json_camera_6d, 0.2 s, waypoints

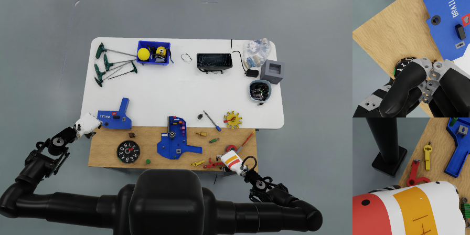R 224 245 1221, -58 37 72, -37 -91 17, 34, tips -41 124 185, -43 179 202, -46 125 145, -65 132 133, -87 137 128. L -391 64 1149, 17 39 90, 53 -81 25, 21, tips 36 109 196, 39 166 208, 41 119 149, 61 124 139, 84 127 136. Camera 1306, 0 -29 -96
{"right": {"position": [0.224, 0.245, 1.221], "rotation": [-0.724, 0.169, -0.669, -0.369, -0.914, 0.168], "gripper": 0.034, "thumb": [-0.041, 0.124, 0.185], "index": [-0.043, 0.179, 0.202], "middle": [-0.046, 0.125, 0.145], "ring": [-0.065, 0.132, 0.133], "little": [-0.087, 0.137, 0.128]}, "left": {"position": [-0.391, 0.064, 1.149], "rotation": [-0.827, -0.440, 0.349, 0.535, -0.808, 0.249], "gripper": 0.021, "thumb": [0.036, 0.109, 0.196], "index": [0.039, 0.166, 0.208], "middle": [0.041, 0.119, 0.149], "ring": [0.061, 0.124, 0.139], "little": [0.084, 0.127, 0.136]}}

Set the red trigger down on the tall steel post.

{"right": {"position": [0.225, 0.248, 1.227], "rotation": [-0.682, 0.156, -0.715, -0.369, -0.917, 0.152], "gripper": 0.041, "thumb": [-0.041, 0.124, 0.185], "index": [-0.043, 0.179, 0.202], "middle": [-0.046, 0.125, 0.145], "ring": [-0.065, 0.132, 0.133], "little": [-0.087, 0.137, 0.128]}, "left": {"position": [-0.390, 0.064, 1.149], "rotation": [-0.828, -0.440, 0.348, 0.535, -0.807, 0.249], "gripper": 0.027, "thumb": [0.036, 0.109, 0.196], "index": [0.039, 0.165, 0.208], "middle": [0.041, 0.119, 0.149], "ring": [0.061, 0.124, 0.139], "little": [0.084, 0.127, 0.136]}}
